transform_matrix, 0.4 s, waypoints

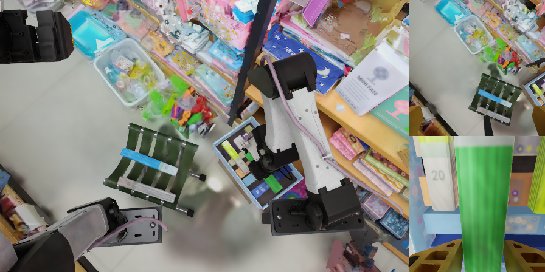R 164 -174 -266, 5 3 -100, 54 -84 0, 32. L 275 277 326, 52 1 -85, 0 -100 -1, 93. Camera -2 27 704, 28 -2 -96, -6 -100 0
right matrix: 0.837 0.544 0.047 0.164 0.544 -0.839 0.027 -0.174 0.054 0.003 -0.999 -0.266; gripper: 0.032
left matrix: 0.855 0.003 0.519 0.275 -0.004 -1.000 0.012 0.277 0.519 -0.013 -0.855 0.326; gripper: 0.093

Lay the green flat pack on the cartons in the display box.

right matrix: 0.838 0.544 0.046 0.164 0.544 -0.839 0.026 -0.174 0.053 0.003 -0.999 -0.270; gripper: 0.027
left matrix: 0.854 0.003 0.520 0.275 -0.005 -1.000 0.013 0.277 0.520 -0.013 -0.854 0.326; gripper: 0.094
